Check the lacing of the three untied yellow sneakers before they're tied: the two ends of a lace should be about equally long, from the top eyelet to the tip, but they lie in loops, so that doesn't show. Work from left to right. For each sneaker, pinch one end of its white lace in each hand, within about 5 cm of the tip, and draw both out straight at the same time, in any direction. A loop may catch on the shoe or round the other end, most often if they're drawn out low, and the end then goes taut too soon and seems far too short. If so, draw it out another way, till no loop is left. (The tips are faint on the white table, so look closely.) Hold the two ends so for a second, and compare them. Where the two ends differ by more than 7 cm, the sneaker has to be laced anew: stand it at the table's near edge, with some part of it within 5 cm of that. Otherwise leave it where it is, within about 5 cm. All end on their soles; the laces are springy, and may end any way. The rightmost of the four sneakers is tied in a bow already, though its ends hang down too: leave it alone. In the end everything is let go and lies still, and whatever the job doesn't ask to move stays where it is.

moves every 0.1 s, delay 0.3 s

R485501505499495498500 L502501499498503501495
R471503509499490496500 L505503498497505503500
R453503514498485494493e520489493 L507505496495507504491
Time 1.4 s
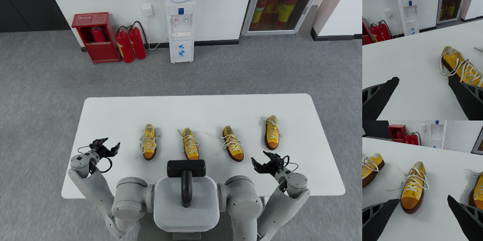C561 R597779350465556575592504540082e568762245 L400779372529558576593501464083e428768266

R444504517497482492493e531485495 L509506495494509505493e470482482
R438506516497479491492 L509506495493510506490e464477481
R438506516497480492495 L509510491491511506493
R438504518498480493492e539493527 L509508493492511506490
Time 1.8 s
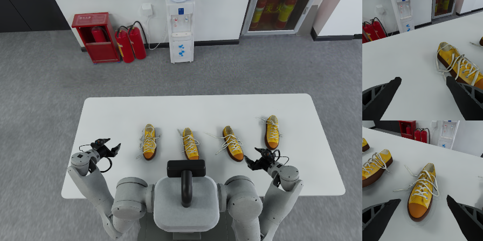C561 R584780355458560568585499553078e573760245 L402780372533562571590503456074e424766265

R439503518498480492494e542491538 L508506494493510506493
R439505516497480491493 L508506495493510505490e470475493
R439503518498480492495 L509506495493510505493e468471493
R440503519498480492493 L508509492492510507490
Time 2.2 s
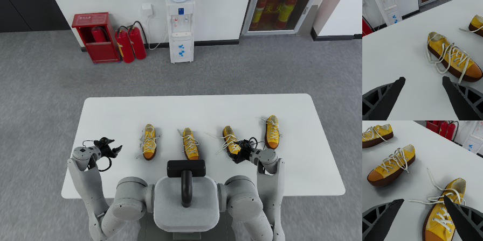C561 R560783363449569552566493575069e587757253 L406783369537572559582505443062e412759261

R441504519498480492495 L509508493493510506493
R441503519498480492492 L510507494493511505490e475473503
R441503520498480492494e490491581 L509506495493511506493e472469504
R441502520498480492493e480488579 L508509492493511507490
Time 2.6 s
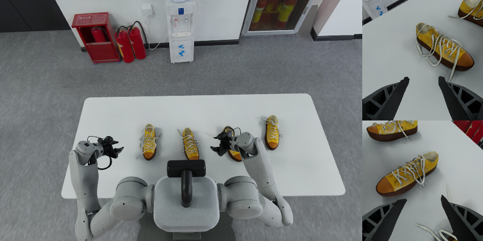C561 R536785371446577533542490590060e598755278 L410785367538580547573505432050e402750261

R442503520498480491495 L510508493493510506493
R442503521498481491493 L512508493493510505490e480473511
R442503521498481492494 L512508495494510505493e479470513
R443503520498481492492e448471559 L512512492493510506492
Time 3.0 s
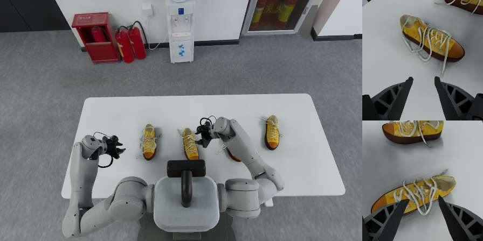C561 R512787379448584514513491599051e593752309 L414788364537586534561504421038e393740264

R444504520498482491495e442464553 L513513492494509505495
R448509522499484491494 L513512494497506503500
R449513520498485492500 L513513495498503502500e496492504
R461523515498491495500 L512513495e497495501
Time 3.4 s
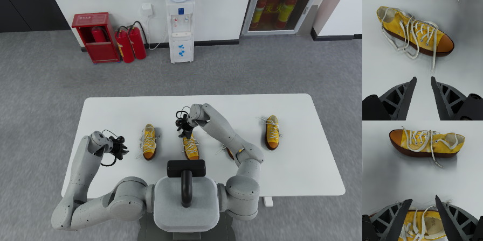C561 R487789387456590497484496599042e573745335 L419792362535591521550501413027e387731269

R471528512499497497500e455485505 L510512494
R483527508e471490502 L508510495
R489520507 L506508496
R495511504 L503505498
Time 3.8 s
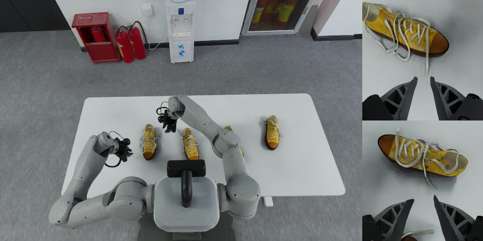C561 R468796394465593488466499594038e548735346 L424797360533593517546500411026e386729271

R499503501 L501502499
hold
hold
hold
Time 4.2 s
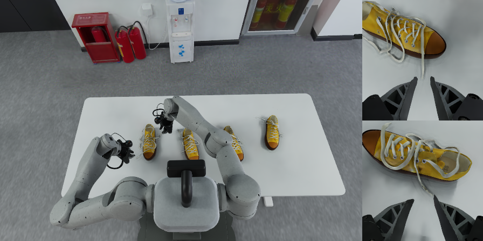C561 R464803396466593487466500594038e539732346 L426799358533593517546500411026e387730271

hold
R496509499 L503510502
R492519497 L507520504
R490525493 L510527504
R491527494 L511528506
R493523495 L510523506
R495518496 L508517505
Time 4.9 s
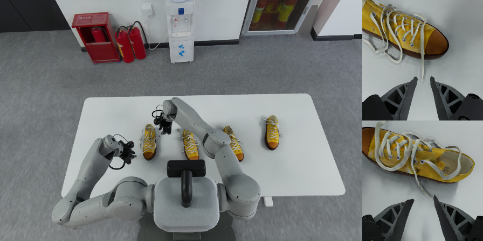C561 R462807396466593488466500594038e536733345 L427805359533593517546500411026e387732272

R497513497 L505511504
R498510497 L504508503
R499506498 L502504502
R499503499
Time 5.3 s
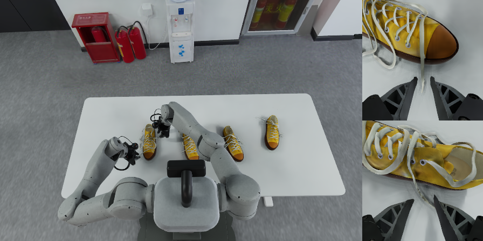C561 R459815395466593488466500594038e530734343 L431814361533593517546500411026e389737274

hold
hold
hold
hold
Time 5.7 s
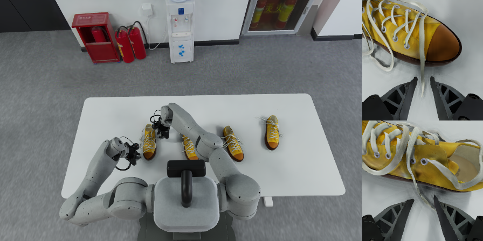C561 R458817394466593487466500594038e528734342 L431815361533593517546500411026e390738275

R500501500
R500502500
R500504500
R500504499
R500504500
R500505500
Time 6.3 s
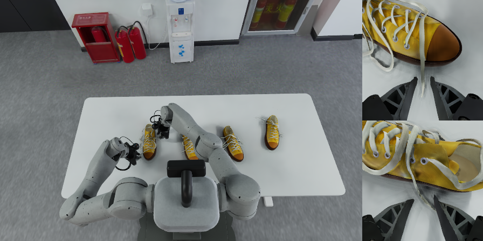C561 R458818394466593487466500594038e527734342 L431815361533593517546500411026e390738275

R501504500
R501504500
R500504500
R500500500
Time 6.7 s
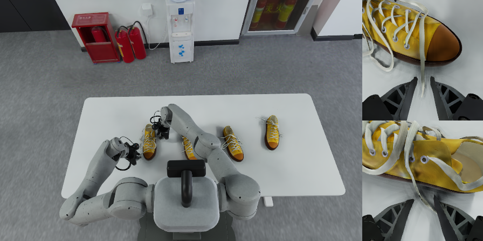C561 R458819394466593487466500594038e525733342 L431815361533593517546500411026e390738275

R500500500
hold
hold
hold
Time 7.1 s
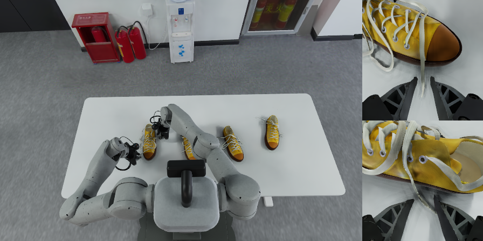C561 R458819395466593488466500594038e524733342 L431815361533593517546500411026e390738275

hold
R500501500500500500463 L500500500500500500474
R500501500500500500463 L500500500500500500474
R500500500500500500478 L500500500500500500487
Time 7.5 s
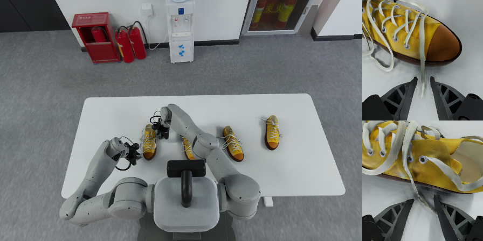C561 R458819395466593488466500594038e524732341 L431815361533593517546500411026e390738275

hold
hold
hold
hold
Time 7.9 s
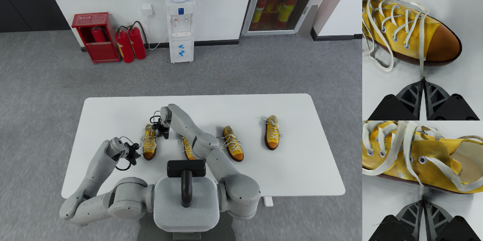C561 R457819395466593487466500594003e523732341 L431815361533593517546500411003e390738275

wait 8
R502493500 L498492501
R504486500 L496484502
R505477500 L493475503
R504471500 L492471503
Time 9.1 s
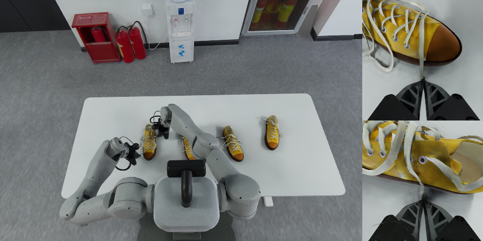C561 R458819395466593487466500594003e525733342 L431815361533593517546500411003e390738275

R505468501 L490468504
R504467501 L490468504
R506467501 L488467506500498500498
R507466501 L487466508
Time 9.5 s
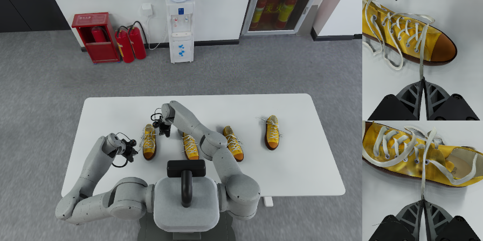C561 R461810394467593487466501594003e534734344 L429805363533593517546500411003e388734275

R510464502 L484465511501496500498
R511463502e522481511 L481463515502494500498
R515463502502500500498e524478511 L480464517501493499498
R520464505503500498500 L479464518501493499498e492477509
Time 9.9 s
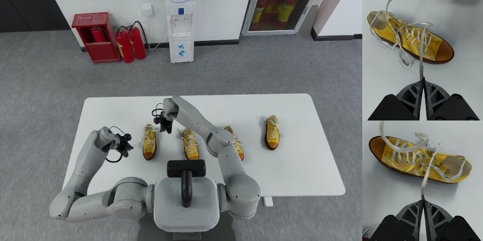C561 R464797394467593487466501594003e543732347 L424792366533593518548499412003e385728277

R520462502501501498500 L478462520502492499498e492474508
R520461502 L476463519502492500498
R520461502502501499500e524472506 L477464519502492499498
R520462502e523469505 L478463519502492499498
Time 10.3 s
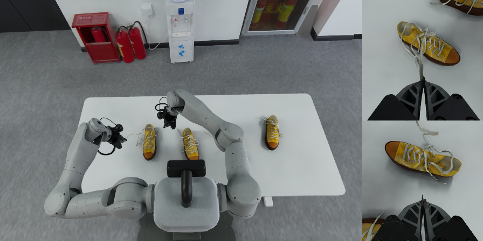C561 R471783394468594488467501594000e552724350 L416777373533592522557499418003e383721280

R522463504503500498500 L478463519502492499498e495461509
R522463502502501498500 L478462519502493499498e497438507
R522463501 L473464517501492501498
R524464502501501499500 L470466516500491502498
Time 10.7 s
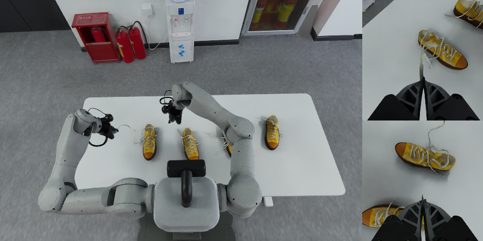C561 R480768394469595489468501595000e561714352 L408763381532590528566500425003e381711283

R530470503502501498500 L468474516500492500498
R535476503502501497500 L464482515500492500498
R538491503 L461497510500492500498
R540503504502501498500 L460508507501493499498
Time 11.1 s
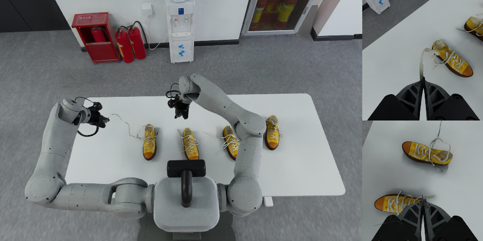C561 R490754393471595490470501595000e570704351 L398748389530589535574501433003e381691287

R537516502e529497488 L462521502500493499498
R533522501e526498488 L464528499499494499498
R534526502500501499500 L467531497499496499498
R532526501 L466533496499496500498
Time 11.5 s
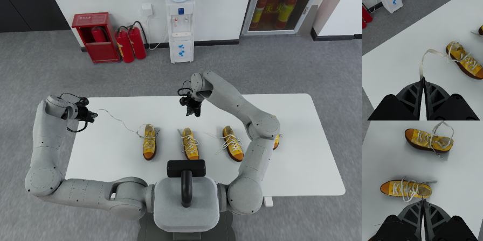C561 R505752394473596492471500596000e581698347 L382747394527588540581501441003e383686291

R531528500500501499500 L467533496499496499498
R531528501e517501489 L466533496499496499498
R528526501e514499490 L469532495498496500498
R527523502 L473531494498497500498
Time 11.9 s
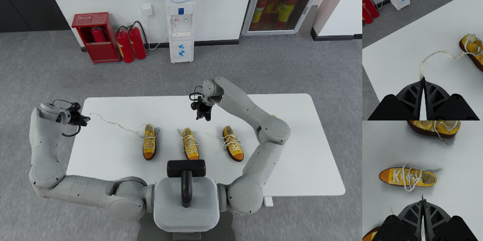C561 R519762394474596493472500596000e590700342 L368758394526587542584501446003e383687296

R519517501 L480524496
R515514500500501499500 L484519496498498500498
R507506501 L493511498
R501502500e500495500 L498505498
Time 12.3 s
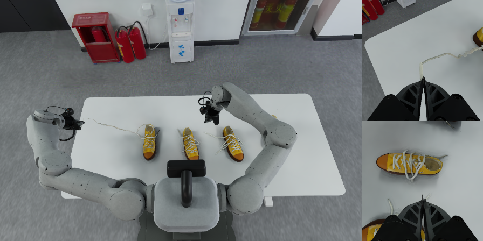C561 R530772394474596493472500596000e596701338 L356768394525586544587500450003e385690303

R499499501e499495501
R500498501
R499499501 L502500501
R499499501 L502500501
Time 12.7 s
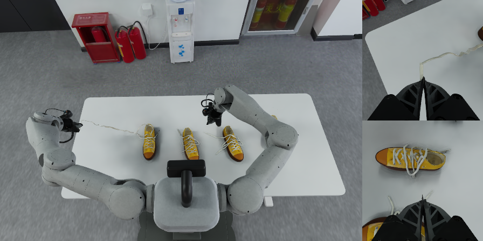C561 R533775394475596493473500596000e597701336 L353772393524587543587500451003e385692307

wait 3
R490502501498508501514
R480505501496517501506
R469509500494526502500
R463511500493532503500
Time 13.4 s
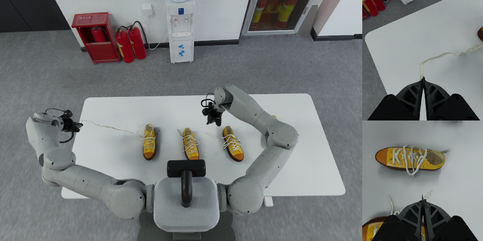C561 R532775395474596493475500597002e597702337 L353772393524587543587500451003e385692307

R460512498492532503505
R460512497491532504506
R459512497492533504506
R463513501491536501500e478474514
